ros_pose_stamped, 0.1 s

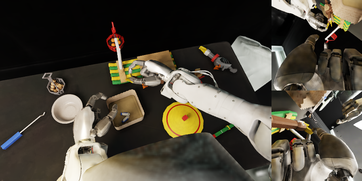R 547 -17 123, 6 91 -42, -100 7 0, 13, tips -50 -80 196, -48 -102 197, -28 -75 100, -8 -78 94, 10 -86 82. L 424 76 184, 57 -71 -42, 78 63 0, 36, tips -48 74 196, -47 118 196, -26 77 97, -6 80 93, 13 86 84. Camera 180 34 788, 41 -8 -91, -20 -98 0
right_pose: {position: {x: 0.5468, y: -0.0172, z: 0.1229}, orientation: {x: -0.574, y: 0.616, z: 0.368, w: 0.394}}
right_gripper: {position: 0.0129}
right_thumb: {thumb_x: -0.0498, thumb_y: -0.0803, thumb_z: 0.1962}
right_index: {index_x: -0.0481, index_y: -0.1018, index_z: 0.1973}
right_middle: {middle_x: -0.0283, middle_y: -0.0747, middle_z: 0.0996}
right_ring: {ring_x: -0.0084, ring_y: -0.0780, ring_z: 0.0936}
right_little: {little_x: 0.0099, little_y: -0.0859, little_z: 0.0818}
left_pose: {position: {x: 0.4241, y: 0.0765, z: 0.1842}, orientation: {x: 0.363, y: 0.759, z: -0.233, w: 0.487}}
left_gripper: {position: 0.0358}
left_thumb: {thumb_x: -0.0484, thumb_y: 0.0735, thumb_z: 0.1963}
left_index: {index_x: -0.0470, index_y: 0.1183, index_z: 0.1964}
left_middle: {middle_x: -0.0259, middle_y: 0.0772, middle_z: 0.0973}
left_ring: {ring_x: -0.0056, ring_y: 0.0795, ring_z: 0.0931}
left_little: {little_x: 0.0132, little_y: 0.0863, little_z: 0.0839}

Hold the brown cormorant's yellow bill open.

right_pose: {position: {x: 0.5468, y: -0.0201, z: 0.1238}, orientation: {x: -0.555, y: 0.593, z: 0.396, w: 0.428}}
right_gripper: {position: 0.0000}
right_ring: {ring_x: -0.0084, ring_y: -0.0781, ring_z: 0.0936}
left_gripper: {position: 0.0380}
left_thumb: {thumb_x: -0.0484, thumb_y: 0.0738, thumb_z: 0.1962}
left_index: {index_x: -0.0468, index_y: 0.1178, index_z: 0.1963}
